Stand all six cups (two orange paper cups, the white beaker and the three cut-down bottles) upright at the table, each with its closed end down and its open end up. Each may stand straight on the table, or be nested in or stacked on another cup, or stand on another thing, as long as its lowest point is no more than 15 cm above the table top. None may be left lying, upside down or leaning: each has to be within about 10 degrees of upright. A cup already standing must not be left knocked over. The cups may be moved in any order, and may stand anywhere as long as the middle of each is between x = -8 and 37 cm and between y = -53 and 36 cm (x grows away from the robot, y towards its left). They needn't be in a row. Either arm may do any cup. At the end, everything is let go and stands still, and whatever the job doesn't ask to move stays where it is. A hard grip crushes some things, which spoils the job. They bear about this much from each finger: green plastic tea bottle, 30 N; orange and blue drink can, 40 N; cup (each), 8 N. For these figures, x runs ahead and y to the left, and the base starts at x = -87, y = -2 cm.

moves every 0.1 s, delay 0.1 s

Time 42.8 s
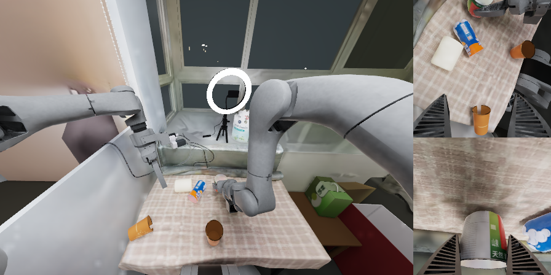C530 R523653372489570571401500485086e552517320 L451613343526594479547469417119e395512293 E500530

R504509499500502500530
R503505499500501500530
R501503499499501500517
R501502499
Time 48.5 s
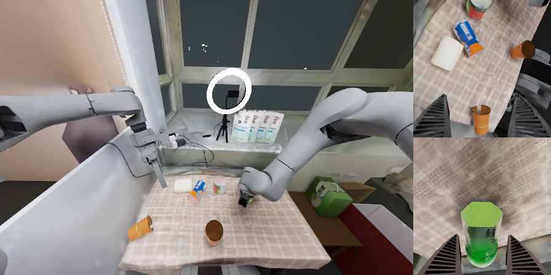C530 R567656365531581551416498554079e594527315 L451613344526594480547469417119e395512293 E500530

R501504499
R500504499
R500505499
R500505499
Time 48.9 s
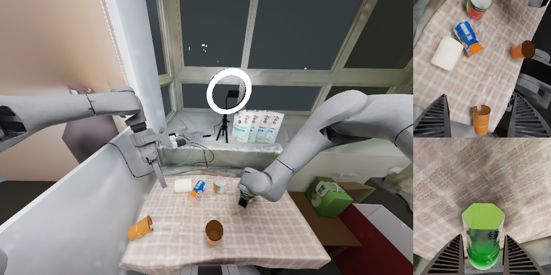C530 R567657365531581550416498555073e595528315 L451613344526594480547469417119e395512293 E500530

R499504499
R499504499
R499503499
R499502499
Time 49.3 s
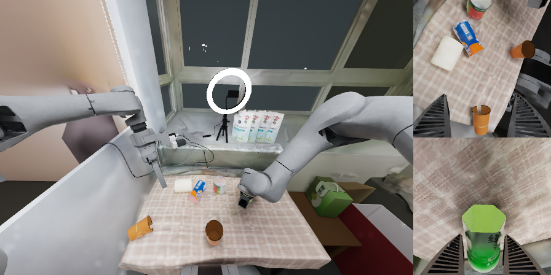C530 R567658365531581550416498555073e594529315 L451613344526594480547469417119e395512293 E500530

hold
hold
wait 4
R500500500500500500495
R500500500500500500495
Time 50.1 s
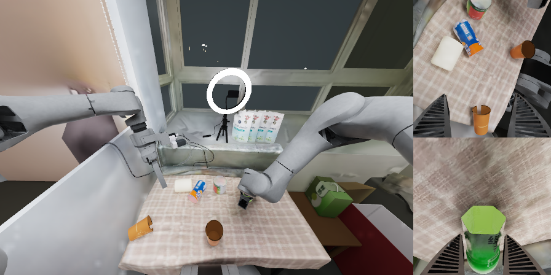C530 R567658365531581550416498554073e594529315 L451613344526594480547469417119e395512293 E500530

R500500500500500500494
R500500500500500500494
R500500500500500500494
R500500500500500500494
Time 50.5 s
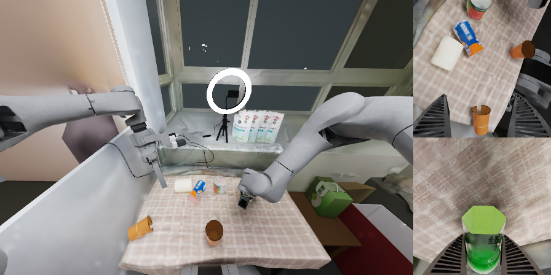C530 R567658365531581550416498554064e594529315 L451613344526594480547469417119e395512293 E500530

R500500500500500500494
R500500500500500500495
R500500500500500500507
hold
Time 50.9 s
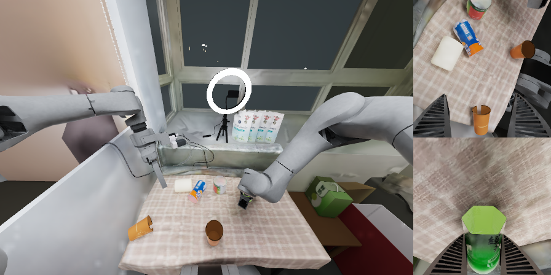C530 R567658365531581550416498554062e595529315 L451613344526594480547469417119e395512293 E500530

hold
R500492500500502505500
R499485500500503510500
R500483501500505515500
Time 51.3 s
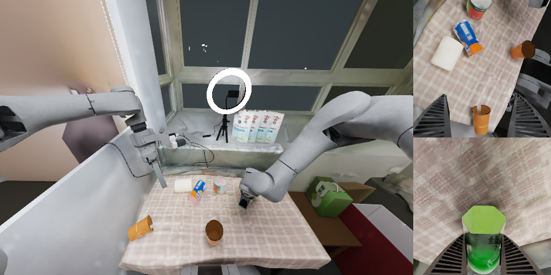C530 R566657364527582550417494555062e598528312 L451613344526594480547469417119e395512293 E500530

R501486502500507517500
R502490500499508518500
R501491499499508518500
R500491499498508518500
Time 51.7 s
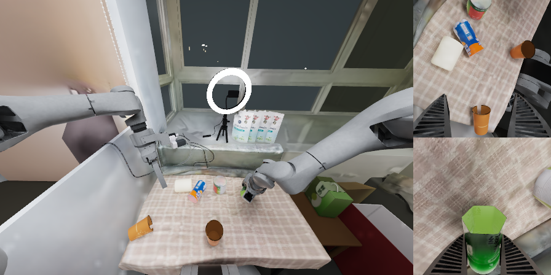C530 R565653364511588547424476561062e614525300 L451613344526594480547469417119e395512293 E500530

R499491499497508518500
R500491501496508518500
R500491501496508518500
R499491502496508517500
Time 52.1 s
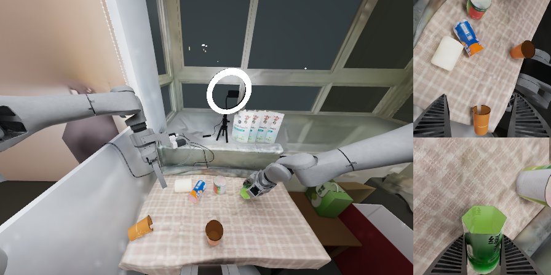C530 R564652362492591541438463570062e626526284 L451613344526594480547469417119e395512293 E500530

R498491501496508517500
R498492501495508517500e509511472
R499493500494508517500
R498492501493507517500
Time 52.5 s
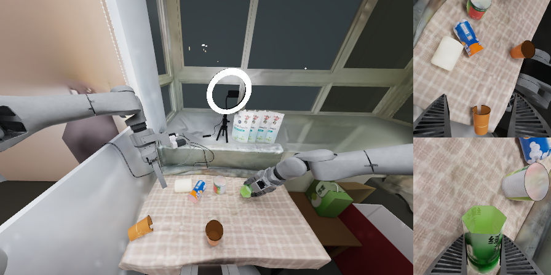C530 R563650360475590535456457579062e631530272 L451613344526594480547469417119e395512293 E500530

R498492501493507517500
R499494500492507516500
R499497497490506515500e499499504
R499497496490506514500e498497510
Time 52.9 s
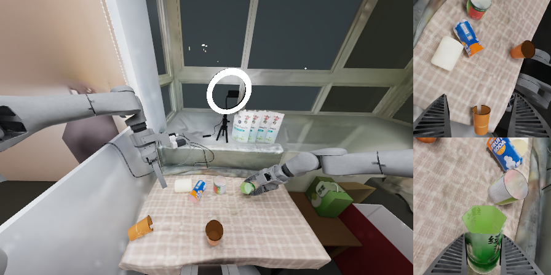C530 R561647360457586528474458587062e632533269 L451613344526594480547469417119e395512293 E500530

R499497497490505514500
R499497497489505514500
R499499495488504514500
R498499494488504513500
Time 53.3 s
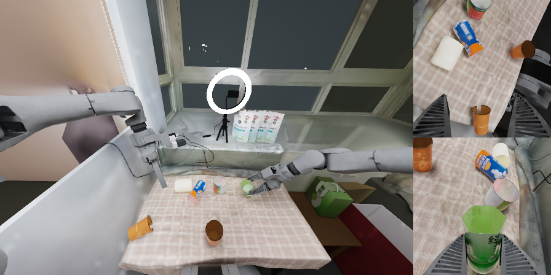C530 R560645359441578520489468594062e631534273 L451613344526594480547469417119e395512293 E500530

R498501493487504513500
R498500493487504513500
R499502493486503512500
R499501493486502512500e488520519
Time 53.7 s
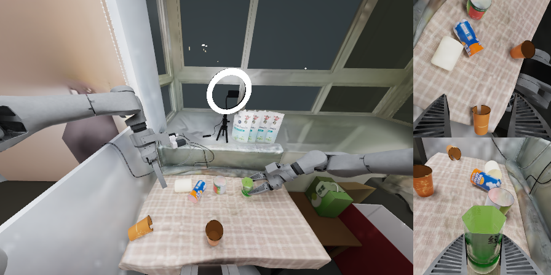C530 R559643358428568511500484599062e628539279 L451613344526594480547469417119e395512293 E500530

R499500493486502512500
R499502495491500506500
R500505496496500501500
hold
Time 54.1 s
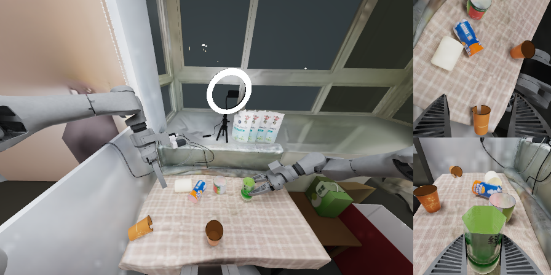C530 R559643356420560503503500600062e624545284 L451613344526594480547469417119e395512293 E500530

R499498501
R500498502
R501498503
R501499502
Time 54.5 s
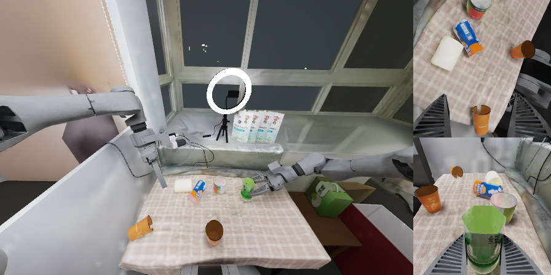C530 R558643356420560502503500600062e624546284 L451613344526594480547469417119e395512293 E500530

R500499501
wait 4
R499506501501499501500
R499512502
R499518497
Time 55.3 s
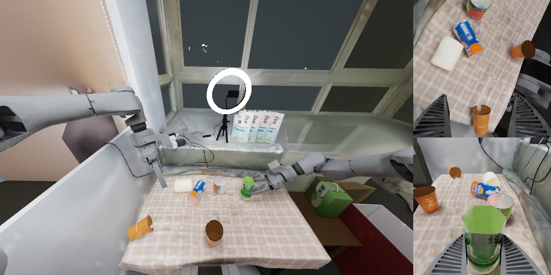C530 R558643358420559504504499600062e624547285 L451613344526594480547469417119e395512293 E500530

R499512496
R499510496
R499510498
R499508497500499500538
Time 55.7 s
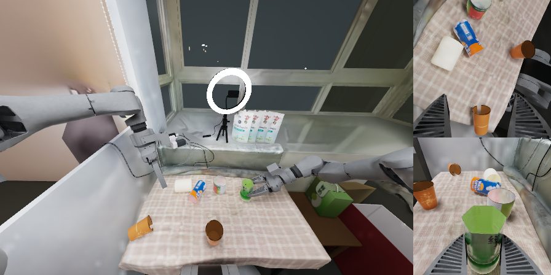C530 R558648358420559503504499600062e622550286 L451613344526594480547469417119e395512293 E500530

R499504497500499500538
R500501498500500500523
R500501497500500500505
R500501498
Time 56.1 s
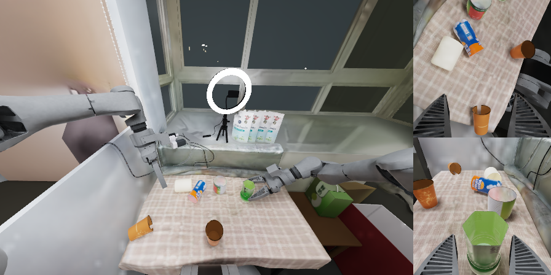C530 R558649357420559503503499600098e621551286 L451613344526594480547469417119e395512293 E500530

R501501499
R500501499
R502488499
R504474499
R507458502
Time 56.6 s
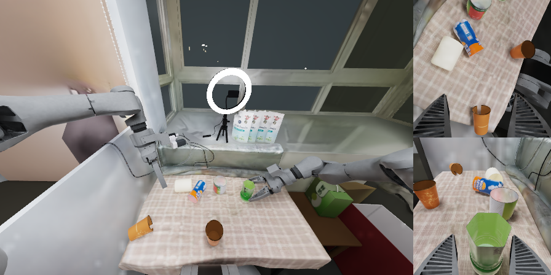C530 R558646356420560503503499600099e623549285 L451613344526594480547469417119e395512293 E500530

R508450502
R509445504
R509444504
R492451516498497498515
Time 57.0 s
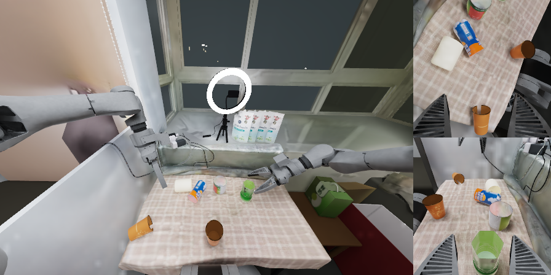C530 R562628356420560502503500600099e627539281 L451613344526594480547469417119e395512293 E500530

R474458527495493495515
R478476520497494496509
R492493507499497498500
hold
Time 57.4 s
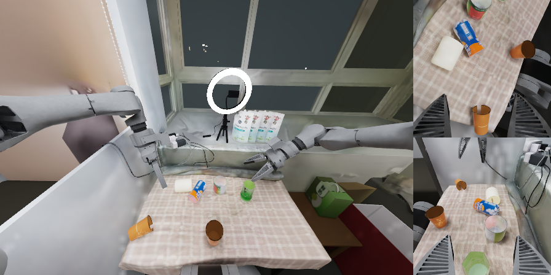C530 R555615362423563495496504600112e624532287 L451613343526594480547469418119e395512293 E500530

hold
hold
hold
R494502503e498501503
R481509512500500498500e492502513
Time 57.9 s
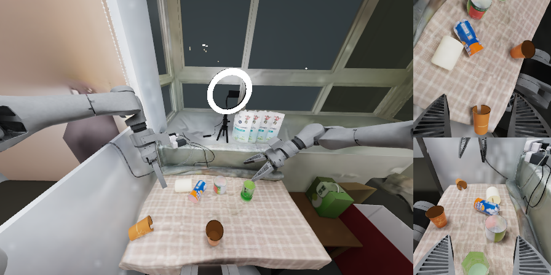C530 R555615363423563494496504600113e623532289 L451613344526594480547469417119e395512293 E500530

R461519523500500495500e482504525
R439530528500499493500e472508536
R419540526500497492500e461514543
R402546518501496492500e451521544
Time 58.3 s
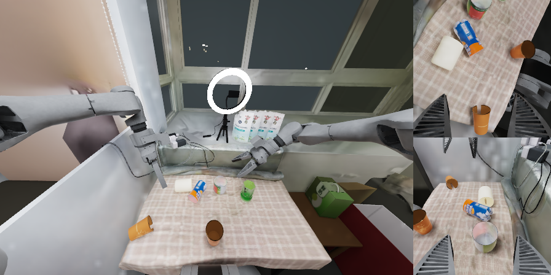C530 R537622373427568496497503600113e615534299 L451613344526594480547469417119e395512293 E500530

R390548508502496494500e445526539
R386546494501496496500e442530532
R390540484501497497500e443530524
R402533478501497498500e449528515
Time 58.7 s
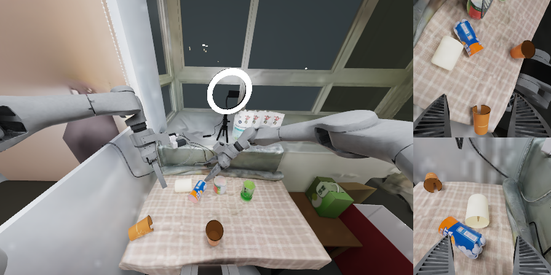C530 R493637378432573496493499600113e595543313 L451613344526594480547469417119e395512293 E500530

R424523476e459522509
R453515483501499500500e475514504
R481508492e491506501
R496503497
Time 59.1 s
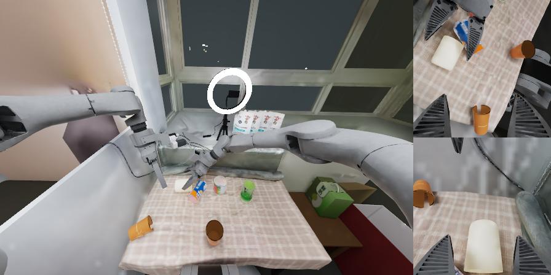C530 R467645371432573495491498600113e580551316 L451613344526594480547469417119e395512293 E500530

hold
hold
hold
hold
hold
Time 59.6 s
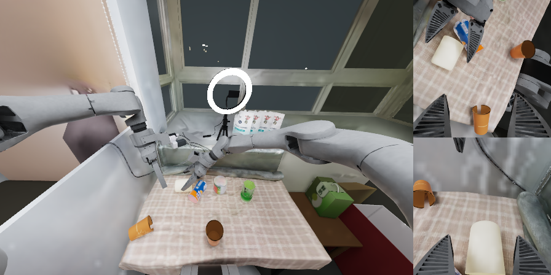C530 R467645370432574496491498600113e580551316 L451613344526594480547469417119e395512293 E500530

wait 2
R500504501
R500508501
R499510500
R498509499
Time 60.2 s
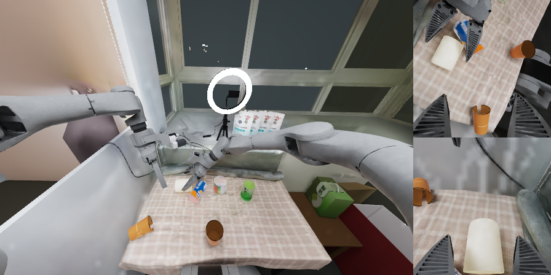C530 R467647371433574496492497600113e579552316 L451613344526594480547469417119e395512293 E500530

R498509499
R499505499
R499505498
R499505499
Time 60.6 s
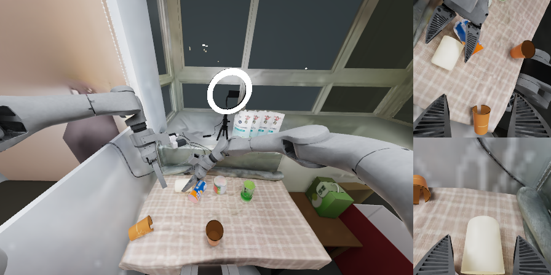C530 R467650371433574496492497600113e578554316 L451613344526594480547469417119e395512293 E500530

R499506498
R499506498
R500506498
R500505498
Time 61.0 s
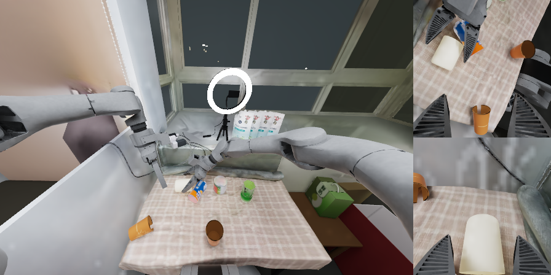C530 R467652372432574496492497600113e577556315 L451613344526594480547469417119e395512293 E500530

R500505498501499501500
R499505498
R500504499
R500504500
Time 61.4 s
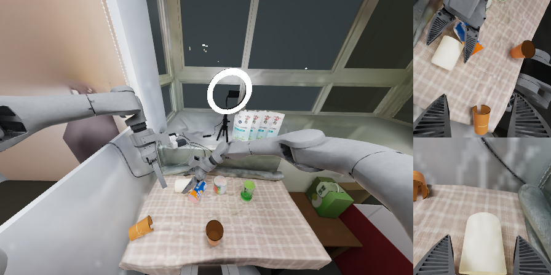C530 R467654371432573497491497600113e577557315 L451613344526594480547469417119e395512293 E500530

R500503500
R500503499500500500478
R500503498500500500478
R500504498500499500490
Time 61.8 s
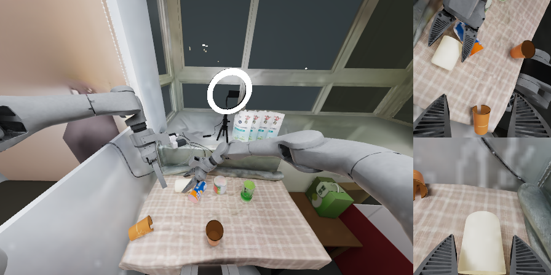C530 R467655372432573497492496600095e576558315 L451613344526594480547469417119e395512293 E500530

R500504499
R500503498
R500503497
R500504498
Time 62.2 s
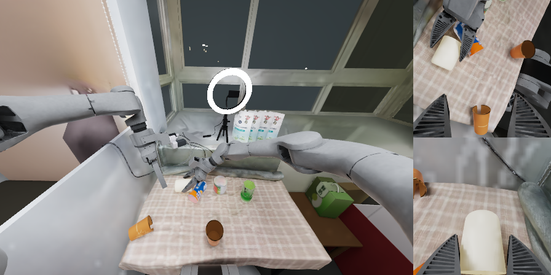C530 R467656372432573497491496600089e576559315 L451613344526594480547469417119e395512293 E500530

R500504498
R500503498
R500502498
R500501498
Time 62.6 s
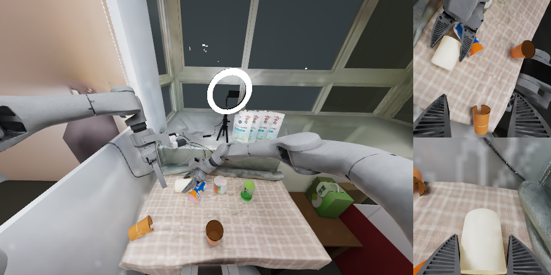C530 R467657372432573497491496600089e575559314 L451613344526594480547469417119e395512293 E500530

R500501497
R500501497
R500500498
hold
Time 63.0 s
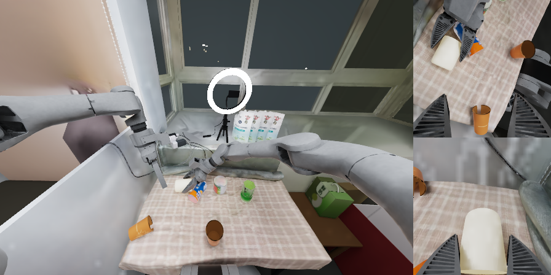C530 R467657372432573497491496600089e575560314 L451613344526594480547469417119e395512293 E500530

hold
hold
hold
R500500501500500500489
R500500501500500500490
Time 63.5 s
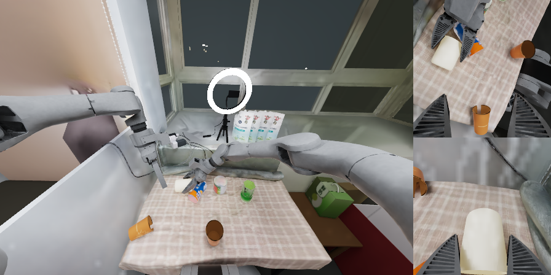C530 R467657371432573496491496599087e575560314 L451613344526594480547469417119e395512293 E500530

R500500501500501500494
hold
hold
hold
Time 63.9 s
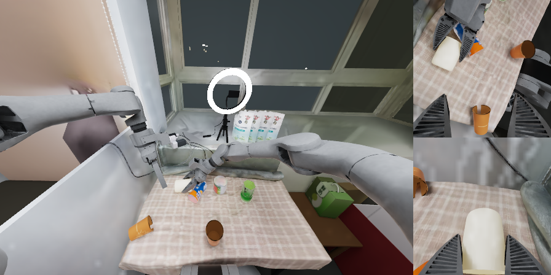C530 R466657371432573496491496599080e576559314 L451613344526594480547469417119e395512293 E500530

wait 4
R500492501505497499500
R500485501509494499500
R499484501513491499500
R499487501516489499500
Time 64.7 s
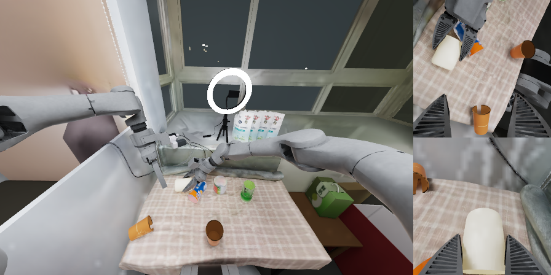C530 R467655371433574499486488598080e578556315 L451613344526594480547469417119e395512293 E500530

R497489500517489499500
R496489500516489499500
R496491500516488498500
R496491500516488498500
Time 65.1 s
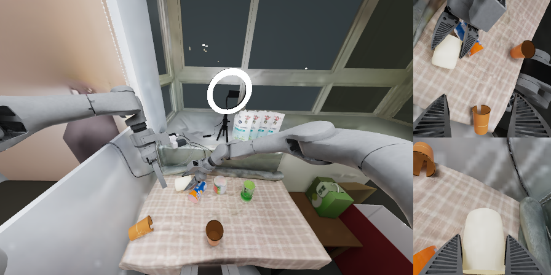C530 R467652372435576507471467590080e582550316 L451613344526594480547469417119e395512293 E500530

R496491499515489498500
R496492499515489498500
R496493500516488497500
R496493499515488496500
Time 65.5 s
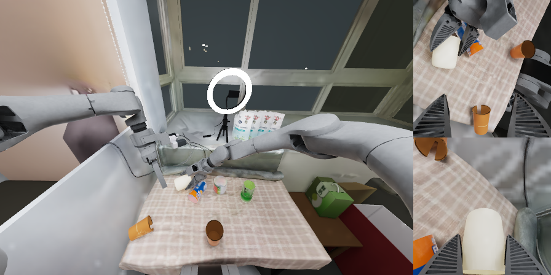C530 R467651373437576514456450575080e583545317 L451613344526594480547469417119e395512293 E500530

R495493499515489496500
R496495500515489495500
R496496500515489495500
R496495500515488495500
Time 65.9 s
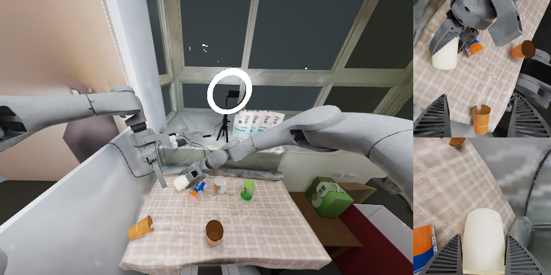C530 R466649373439576521443439555080e583540318 L451613344526594480547469417119e395512293 E500530

R497496499515488494500
R496495500515489494500
R496496500515489493500
R496496500515489493500
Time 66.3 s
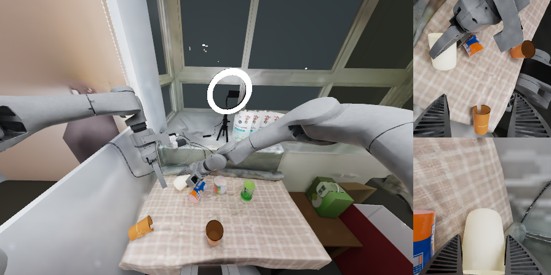C530 R466648374441576528431435531080e580535320 L451613344526594480547469417119e395512293 E500530

R496496500514488493500
R496497500514488493500
R496497500514489492500
R496497499514489492500
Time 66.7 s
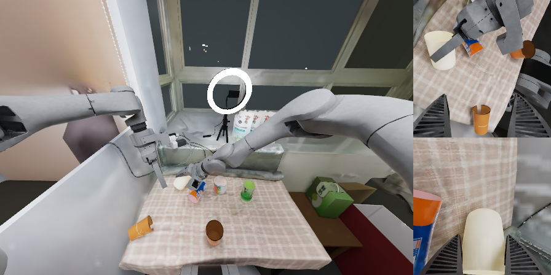C530 R465648374444575535421439506080e576530321 L451613344526594480547469417119e395512293 E500530

R497497499514489491500
R498498499513489491500
R497498499513489490500
R498498500514489490500
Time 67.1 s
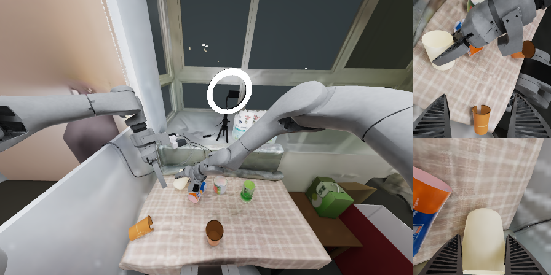C530 R464647375447574541415450483080e569525321 L451613344526594480547469417119e395512293 E500530

R497498500514489490500
R498499499513489489500
R497498499512489489500
R497498500512489489500
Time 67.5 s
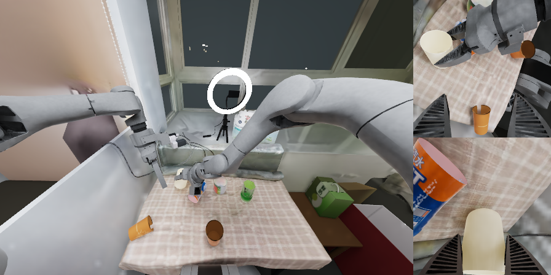C530 R464647375451573548414467462080e561520321 L451613344526594480547469417119e395512293 E500530

R498498500513489489500
R498499499513490488500
R498499499512490488500e484497497
R498498499512489488500e489499498
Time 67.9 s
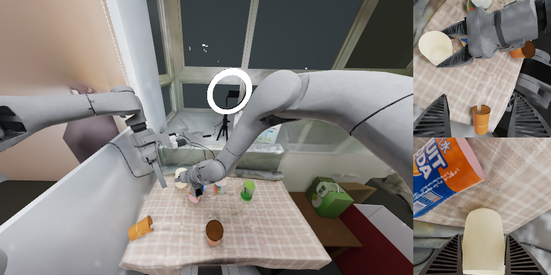C530 R463646376455571554417489445080e552516320 L451613344526594480547469417119e395512293 E500530

R501501499506494493500
R502503497501498497500
R502501499
R502501499
